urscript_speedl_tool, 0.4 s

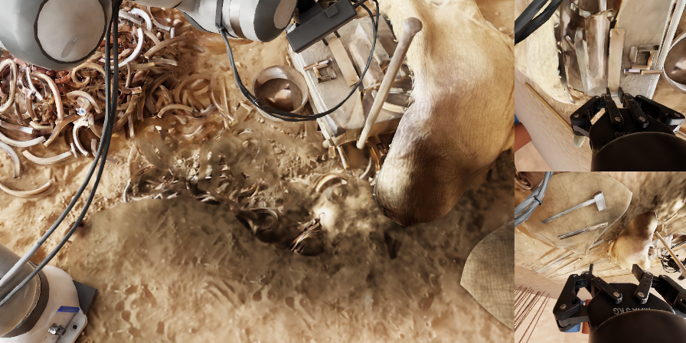R 531 513 188, 17 87 47, -95 1 33, 88. L 171 831 662, 47 87 13, -82 49 -30, 23. Camera 907, 2 92 39, 100 -2 0

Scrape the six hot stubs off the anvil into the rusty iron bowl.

speedl(in_tool([0.000, 0.000, 0.000, 0.00, 0.00, 0.00]), a=5) # right
rq_move(0) # right
speedl(in_tool([-0.001, 0.121, -0.066, 0.00, 0.00, 0.00]), a=5) # left
rq_move(255) # left
